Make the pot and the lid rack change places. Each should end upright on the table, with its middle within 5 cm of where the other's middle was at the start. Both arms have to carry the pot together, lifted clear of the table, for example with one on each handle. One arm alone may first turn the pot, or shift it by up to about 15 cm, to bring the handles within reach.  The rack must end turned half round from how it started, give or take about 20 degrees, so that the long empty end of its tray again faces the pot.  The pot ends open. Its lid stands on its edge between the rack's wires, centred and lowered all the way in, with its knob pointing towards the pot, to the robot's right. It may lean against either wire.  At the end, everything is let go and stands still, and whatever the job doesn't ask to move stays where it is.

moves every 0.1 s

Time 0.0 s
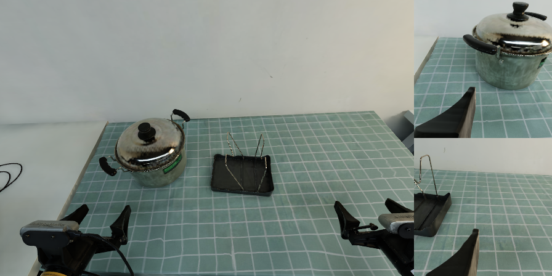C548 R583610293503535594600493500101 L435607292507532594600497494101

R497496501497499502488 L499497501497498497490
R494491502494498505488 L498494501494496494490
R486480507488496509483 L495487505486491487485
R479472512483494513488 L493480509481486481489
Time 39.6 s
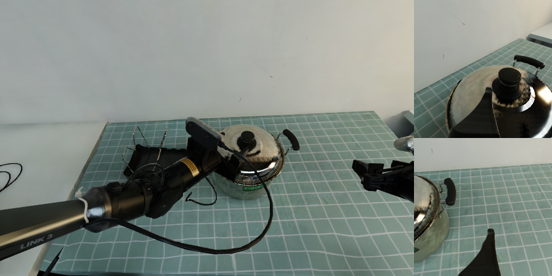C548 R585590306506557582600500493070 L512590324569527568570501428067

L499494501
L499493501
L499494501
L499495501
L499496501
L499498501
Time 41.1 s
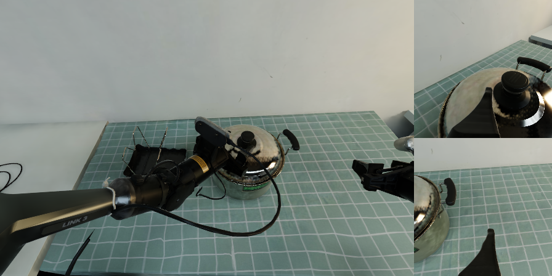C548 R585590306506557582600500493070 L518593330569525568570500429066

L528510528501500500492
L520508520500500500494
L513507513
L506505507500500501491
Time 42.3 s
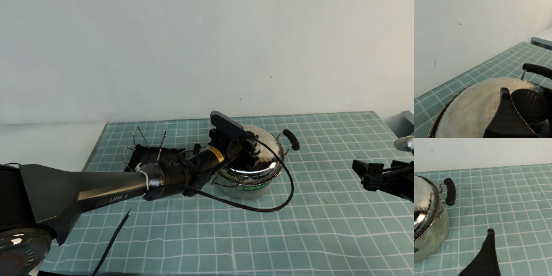C548 R585590306506557582600500493070 L525596337569525568570500429036

L500501500500500501465
L500501500500500501465
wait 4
L500497500
L500494500
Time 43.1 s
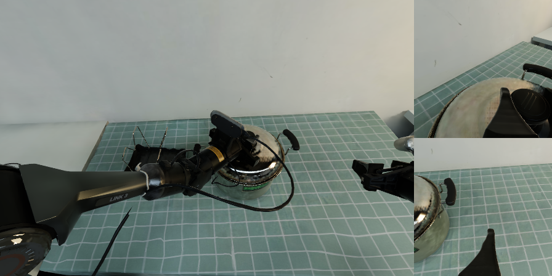C548 R585590306506557582600500493070 L525596337569525568570501429036

L499482500
L498471501
L488456507504499505490
L479442514509498509490
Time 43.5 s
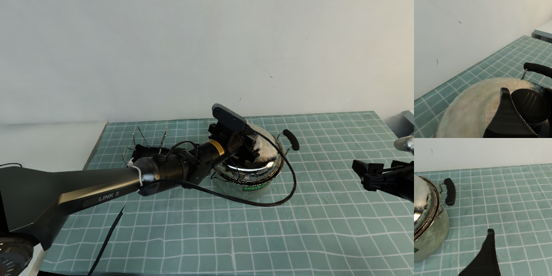C548 R585590306506557582600500493070 L524592338567531567569506428036

L459437524514497518490
L444440529517496526490
L430451528516496533490
L423460524514497538490
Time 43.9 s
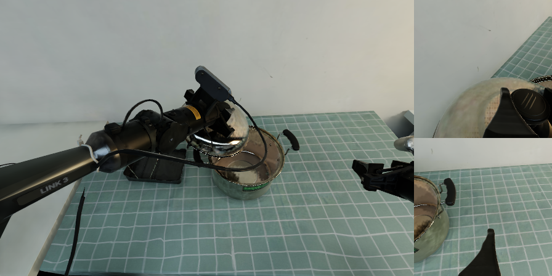C548 R585590306506557582600500493070 L505577348554541574564537433036

L418470516509498541490
L415475509506499542490
L413482500501499541490
L412487494497500541490
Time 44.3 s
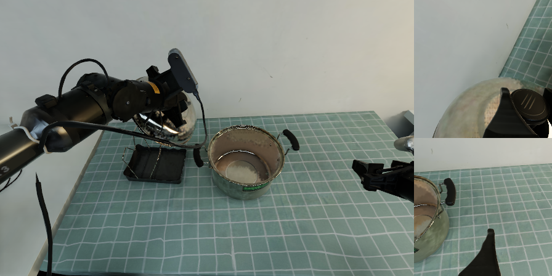C548 R585590306506557582600500493070 L477573351529560574540563433036

L414494486493500538490
L418499481489501536490
L437500481490501527490
L454499484492501519490
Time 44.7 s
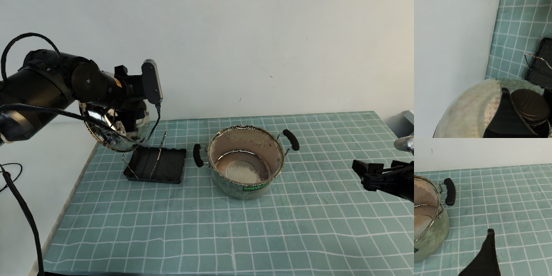C548 R585590306506557582600500493070 L453575345505577563513562423036

L475495491497501510490
L488491496501500504490
L495488499504499501490
L497487501504499500490
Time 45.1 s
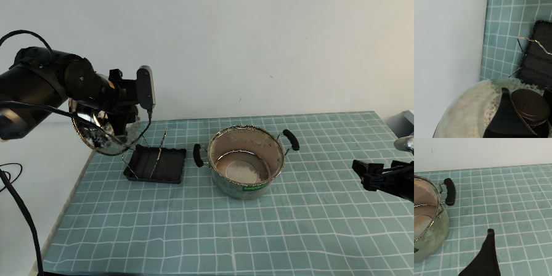C548 R585590306506557582600500493070 L449577343501580560508560420036

L497487501504499500490
L497488501504499500490
L498490500504499500490
L498494500
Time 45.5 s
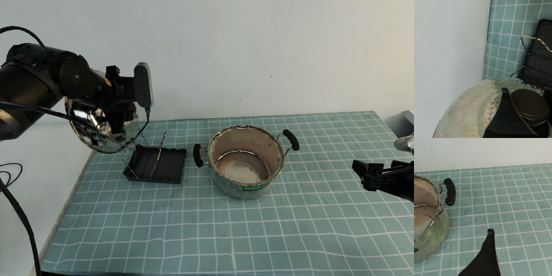C548 R585590306506557582600500493070 L449574343501578562508562422036

L499497501
hold
hold
hold
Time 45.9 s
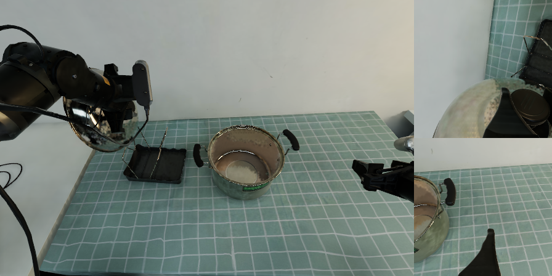C548 R585590306506557582600500493070 L448573344501577563509563423036

hold
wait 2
L502506501498501500490
L504511502
L506525503495502500490
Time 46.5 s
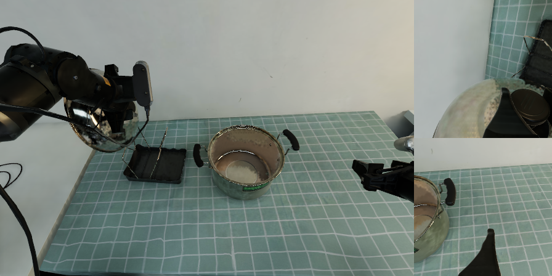C548 R585590306506557582600500493070 L449574344501577563509563423036

L508538505493504501490
L507551504490504501490
L505557502489505501490
L503559500488504501490
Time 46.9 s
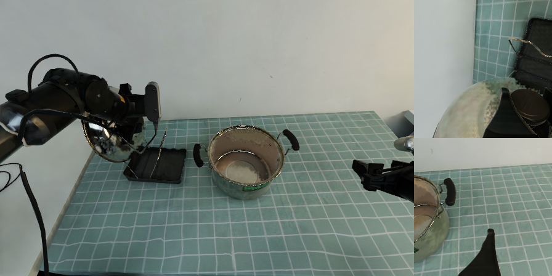C548 R585590306506557582600500493070 L450589345502583556505555417036

L501558499489504500490
L502552499491503500490
L502547500493502500490
L503540500496501501490
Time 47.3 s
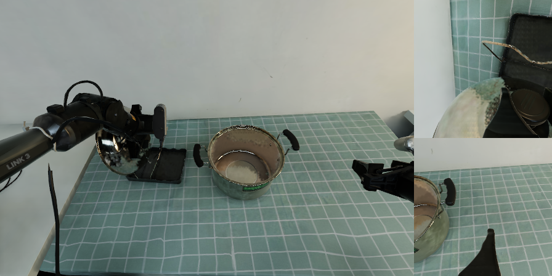C548 R585590306506557582600500493070 L450605344502588548502548412036

L503536500
L503529499
L502524499
L503517499
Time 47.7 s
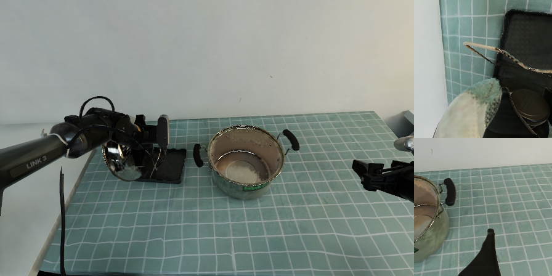C548 R585590306506557582600500493070 L449613344502588548503548412036

L503513499
L503509499
L503507498
L503507497
